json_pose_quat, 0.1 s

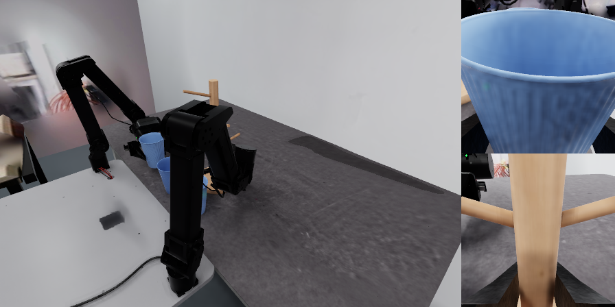R 297 -53 92, 21 96 -19, 98 -21 1, 24. L 152 120 84, -12 -97 -20, -99 12 3, 70. Camera -140 -642 554, 56 65 -52, 76 -65 0
{"right": {"position": [0.297, -0.053, 0.092], "rotation": [0.398, -0.598, -0.486, -0.497], "gripper": 0.024}, "left": {"position": [0.152, 0.120, 0.084], "rotation": [0.480, 0.521, -0.573, 0.412], "gripper": 0.070}}

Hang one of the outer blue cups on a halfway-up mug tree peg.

{"right": {"position": [0.298, -0.053, 0.091], "gripper": 0.000}, "left": {"position": [0.160, 0.124, 0.108], "rotation": [0.417, 0.526, -0.604, 0.430], "gripper": 0.058}}
